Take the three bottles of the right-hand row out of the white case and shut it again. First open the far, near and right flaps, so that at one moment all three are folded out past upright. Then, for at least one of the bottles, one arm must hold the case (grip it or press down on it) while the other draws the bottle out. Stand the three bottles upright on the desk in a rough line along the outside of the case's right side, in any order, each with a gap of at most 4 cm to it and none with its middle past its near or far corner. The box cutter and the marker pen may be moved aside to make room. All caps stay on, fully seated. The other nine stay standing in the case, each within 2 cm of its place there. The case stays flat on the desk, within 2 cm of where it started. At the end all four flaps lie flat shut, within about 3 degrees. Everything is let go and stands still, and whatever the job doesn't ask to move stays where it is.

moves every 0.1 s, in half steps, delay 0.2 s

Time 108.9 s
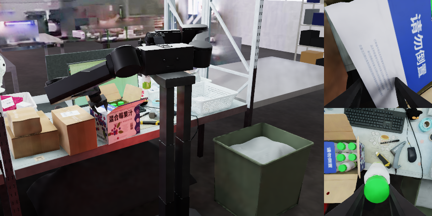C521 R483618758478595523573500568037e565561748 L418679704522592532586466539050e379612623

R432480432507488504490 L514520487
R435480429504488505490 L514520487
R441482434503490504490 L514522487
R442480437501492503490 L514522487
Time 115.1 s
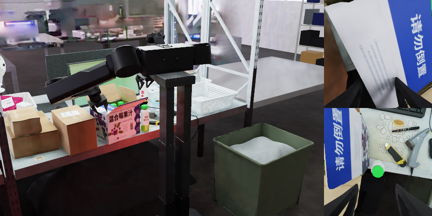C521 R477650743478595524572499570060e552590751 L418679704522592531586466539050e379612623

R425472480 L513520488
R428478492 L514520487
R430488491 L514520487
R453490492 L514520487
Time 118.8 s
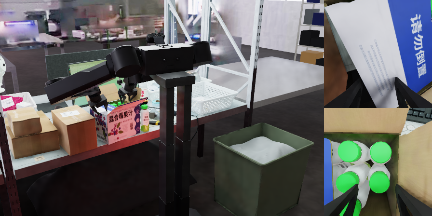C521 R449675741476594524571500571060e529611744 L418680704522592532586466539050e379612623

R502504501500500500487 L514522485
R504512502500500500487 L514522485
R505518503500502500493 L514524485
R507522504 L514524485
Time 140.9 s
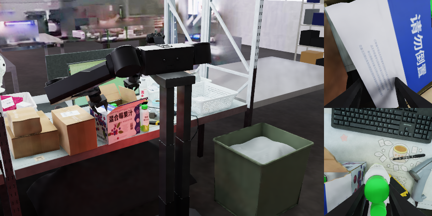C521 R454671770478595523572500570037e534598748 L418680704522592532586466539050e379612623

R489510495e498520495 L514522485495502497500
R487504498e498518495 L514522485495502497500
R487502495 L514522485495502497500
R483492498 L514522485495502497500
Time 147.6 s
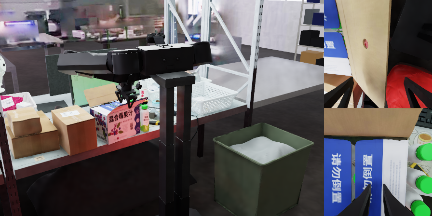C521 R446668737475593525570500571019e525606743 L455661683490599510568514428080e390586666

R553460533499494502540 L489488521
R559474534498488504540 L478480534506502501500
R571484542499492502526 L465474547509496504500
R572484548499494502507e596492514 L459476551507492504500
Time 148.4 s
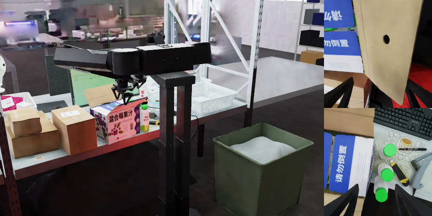C521 R465657751470593523560500580059e551596750 L448656689488599512565517426080e387578661

R568486543501492503500 L447482570506492501500
R566482547503496504500 L445488569503490499500
R561480544502494505500 L445492573503490499500
R561482544500492504500e577494485 L441494578503490499500
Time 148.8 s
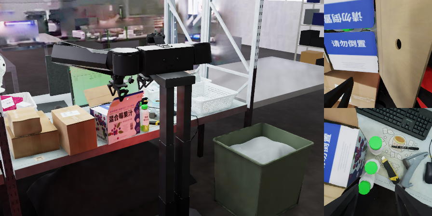C521 R477656758468592520553500585059e566594750 L441654698488598512564517425080e385573658

R548486538e555500488 L457490559504490497500
R549490545503502504500 L456504556504490497500
R556498539502496501500 L459518555500496496500
R575494556502500501500 L446528563497492496500
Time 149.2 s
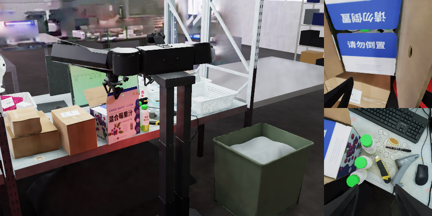C521 R484653763463591518546501589059e578591748 L433655708488599511566516426080e385572657

R558494549 L462522544497492496500
R533496532500508500500 L475538532497492496500e504532515
R511494514 L484550523498496495500e504540515
R506494510 L483554525498494495500
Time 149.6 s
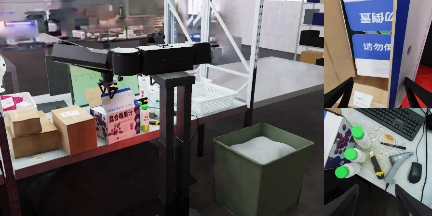C521 R494653769463591517543500590059e586590745 L424658717489599510567515427080e386573659

R505494512 L487534522
R505494512 L491528518
R506494510 L498532508
R504494506 L502532505
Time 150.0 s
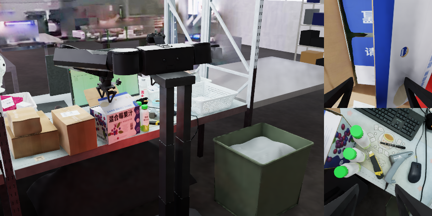C521 R494653769463591517543500590059e586590745 L421665721491599509568513428080e387578661

R503496504 L503530504
R503496504 L501526503e504522506
R505498503 L500526500e502522505
R504498502 L503526504
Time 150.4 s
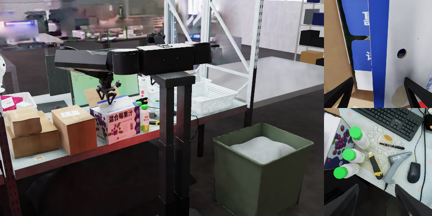C521 R494653770462591518543500590059e586590745 L421669722491599509568513428080e387580662

R504498502 L500518509
L502512510
L506508505
L506506505
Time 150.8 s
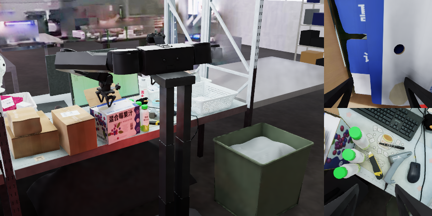C521 R494652770462591518544500590059e586590745 L420672721491599508568513428080e387583662

L506506505
L506506505
L506506505
L505504503
hold
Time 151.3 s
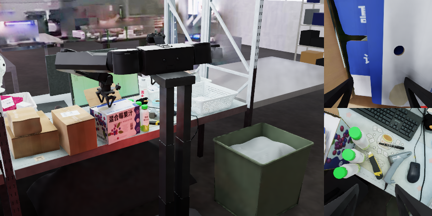C521 R494652770462591518544500590059e586590745 L420673722491599509568512428080e387583662

hold
L500508500
L501512498
L501512498
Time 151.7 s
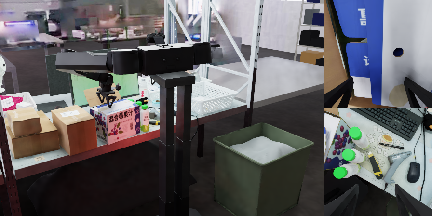C521 R494652770462591518544500590059e586590745 L421673722491599509569512428080e388584663

L500512500
L497514501
L496512498
L497514496
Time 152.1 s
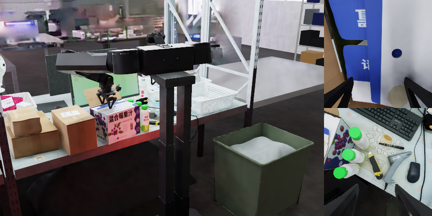C521 R494652770462591518544500590059e586590745 L421675722492599509569512429080e388585663

L500500500
L500500500500500500500
L500498500
L498496499
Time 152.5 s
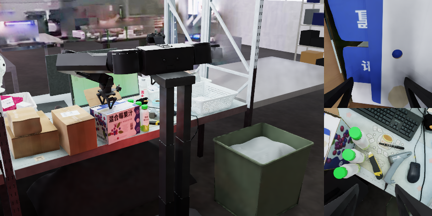C521 R494652770462591518544500590059e586590745 L421676723492599509569512428080e388585663

L498494499
L498492499
L496492498
L496492498
L490446502
L486400506498500499500
L479364519
L472356529507498499500
L453382528e491444469
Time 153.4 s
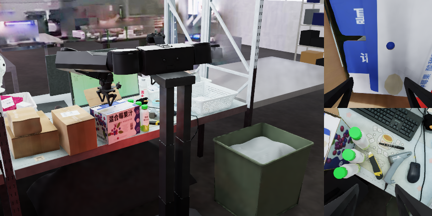C521 R494652770462591518544500590059e586590745 L421667722493600505569508428080e387581662

L428404538e494456477
L413434548503492499500
L412452554503490499500
L420466556501492498500
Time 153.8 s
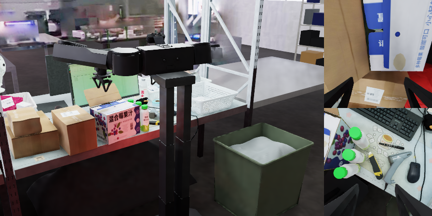C521 R494652770462591518544500590059e586590745 L414648726495600504566506425080e387571659

L455474540503494499500
L461490543501494498500
L457504546496498494500e533504550
L447512556496492496500
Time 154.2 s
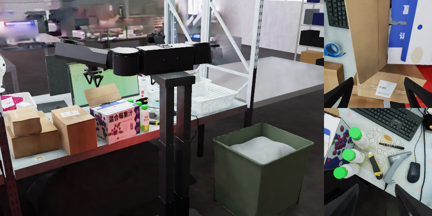C521 R494652770462591518544500590059e586590745 L401645733497600502568504427080e389570663

L461546525496492500500
L479570503499492502500
L494582486
L497550487
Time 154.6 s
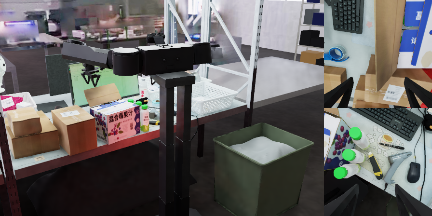C521 R494652770462591518544500590059e586590745 L396649742501600502569501428080e395573671

L520510474495500497500
L540484464
L556480454496506494500
L551470452496506494500
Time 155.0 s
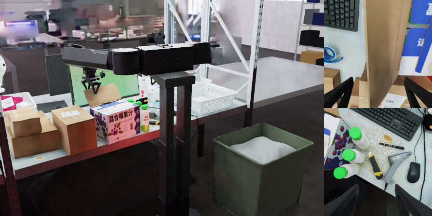C521 R494652770462591518544500590059e586590745 L398659739500600499571499430080e394578671

L550468454497504496500
L553474453497504496500
L556484454497504496500
L561490454497504496500
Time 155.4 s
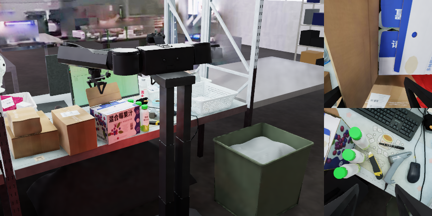C521 R494652770462591518544500590059e586590745 L409656731504600497571495429080e390575665

L557492457497506496500
L558502460497506496500
L557510462
L555514461497504496500
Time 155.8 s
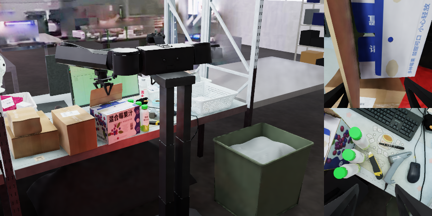C521 R494652770462591518544500590059e586590745 L420656724506600495570492429080e388575663

L548528462496506498500
L537542467
L531544469494504499500
L528534476
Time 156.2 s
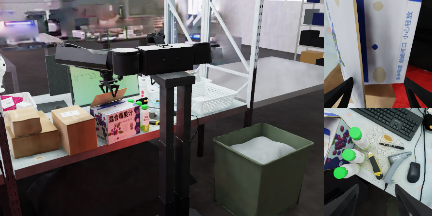C521 R494652770462591518544500590059e586590745 L429660719507600495570492429080e388576663

L518516487
L511516487
L507520490
L506524487
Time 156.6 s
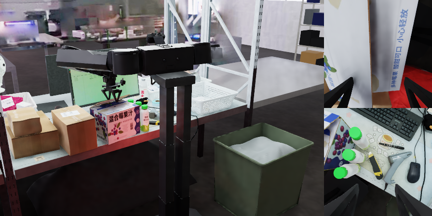C521 R494652770462591518544500590059e586590745 L433665717507600493570490429080e389580664

L505520489
L502516492
L503516495
L504520493
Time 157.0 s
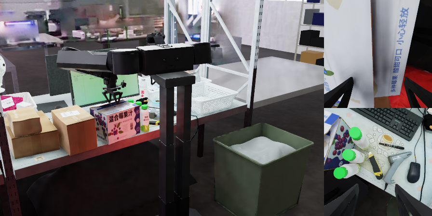C521 R494652770462591518544500590059e586590745 L434669716508599493569490429080e389582665

L502516492
L498508495
L496502496
L496502498
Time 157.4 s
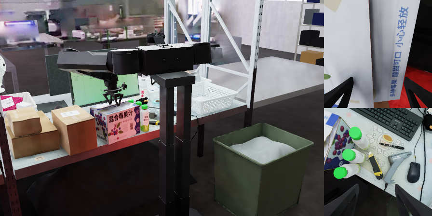C521 R494652770462591518544500590059e586590745 L435671715508599493569489428080e389583665

L496502498
L496502498
hold
hold
hold
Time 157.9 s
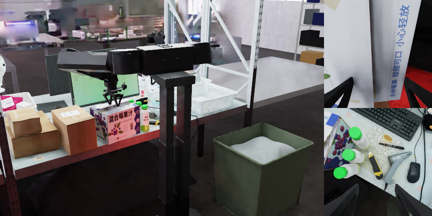C521 R494652770462591518544500590059e586590745 L434671715508599492569489428080e389583665

L498504499
L498510499
L501512498
L501514498
L503516499
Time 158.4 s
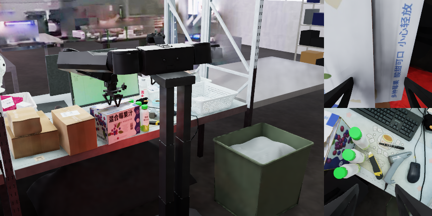C521 R494652770462591518544500590059e586590745 L434672715507599493569490428080e389583666

L501514498
L502514496
L501514498
L501514498
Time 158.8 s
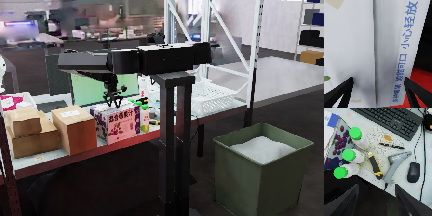C521 R494652770462591518544500590059e586590745 L434675715507599493569490428080e390585666

L500500500
hold
L500498500
L500496500
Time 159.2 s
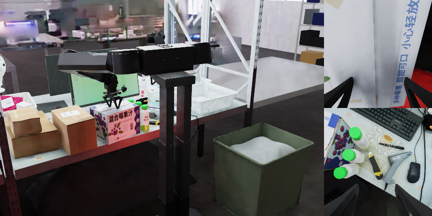C521 R494652770462591518544500590059e586590745 L434675715507600493569490428080e389584666

L500494500
L500492500
L502492501
L502492501
L502450492503498499500
L501410485
L503396472517492493500
L496406471528480489500
L501434449524480487500
L506446452525480490500
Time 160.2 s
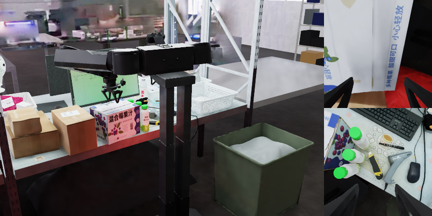C521 R494652770462591518544500590059e586590745 L433663712508600498574493433080e386579659

L509446455527482491500e466502407
L509444455528482489500e470504403
L510450453525480486500
L510462445521480488500
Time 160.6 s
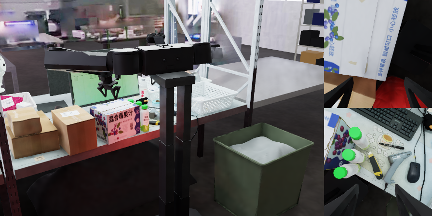C521 R494652770462591518544500590059e586590745 L432654704512598517584500446080e379577642

L509472464515490492500
L513484478504502496500
L506492496
L504492500
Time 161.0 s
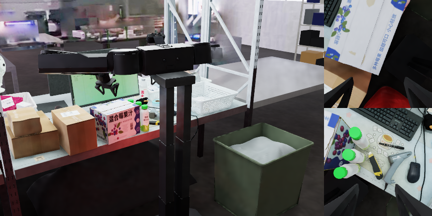C521 R494652770462591518544500590059e586590745 L432649696514594530590500457080e375578628

L504492500
L504490500
L505494498
L503496499
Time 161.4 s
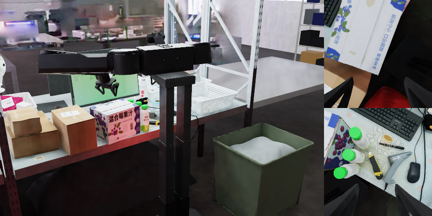C521 R494652770462591518544500590059e586590745 L432648696515594531590500457080e375578627

hold
hold
hold
hold
